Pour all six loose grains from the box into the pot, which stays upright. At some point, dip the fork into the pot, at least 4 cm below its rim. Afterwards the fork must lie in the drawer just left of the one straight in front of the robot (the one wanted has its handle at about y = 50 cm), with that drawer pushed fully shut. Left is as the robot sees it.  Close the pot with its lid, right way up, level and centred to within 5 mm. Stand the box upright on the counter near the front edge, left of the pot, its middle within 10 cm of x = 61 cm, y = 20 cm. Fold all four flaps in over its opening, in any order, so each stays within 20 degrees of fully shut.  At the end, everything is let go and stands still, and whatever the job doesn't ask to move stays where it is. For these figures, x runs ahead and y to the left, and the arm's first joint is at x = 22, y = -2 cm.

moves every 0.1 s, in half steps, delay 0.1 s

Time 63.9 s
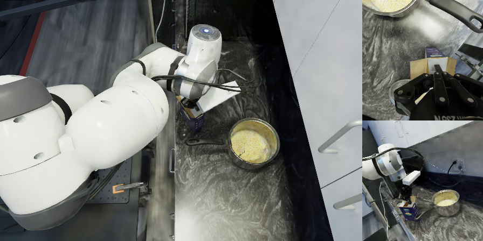C562 R510701370500600500415500447000e443587284

hold
hold
R498498502
R498498502
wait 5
R488486497500516502500
R478472495500534502500
R456460490500570500500
R435458483502600500500
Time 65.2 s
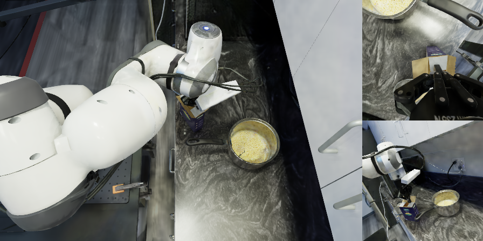C562 R510697371501600502409501459000e439586283

R415476472502620500500
R404494465502630500500
R405522469506636498500
R411542476508636498500
R431564487512628499500
